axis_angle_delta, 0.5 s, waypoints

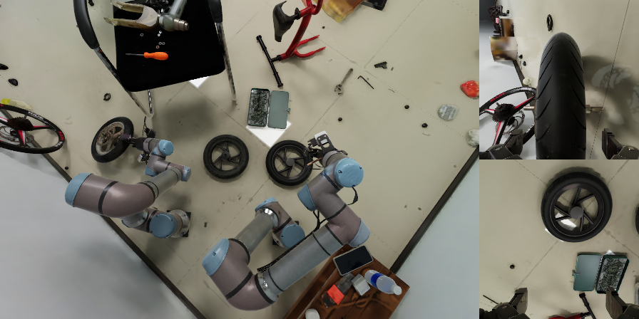R 370 -365 425, 47 0 -88, 0 100 0, 87. L 424 612 136, 16 91 -38, -20 -34 -92, 88. Camera 109 -94 1334, 21 6 -98, 8 -100 -4

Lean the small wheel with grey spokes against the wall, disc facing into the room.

left position: 0.7 3.4 -1.4; rotation: 0.10 -0.99 0.12 0.1
